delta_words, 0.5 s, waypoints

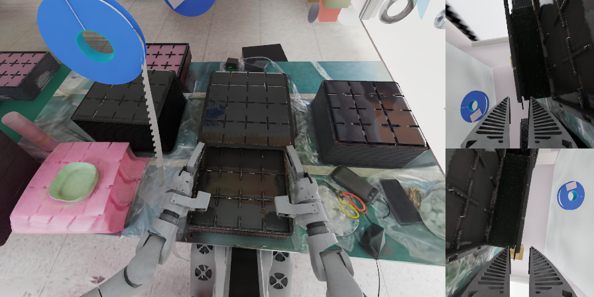R 202 601 342, -11 3 99, -15 -99 2, 38. L -111 604 368, 30 3 95, -16 99 2, 38. Camera 780, -4 85 52, 100 5 0

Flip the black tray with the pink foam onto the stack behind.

R left 15 down 4 near 4 tipright 1 close 38 L right 11 down 1 near 4 tipleft 1 close 38
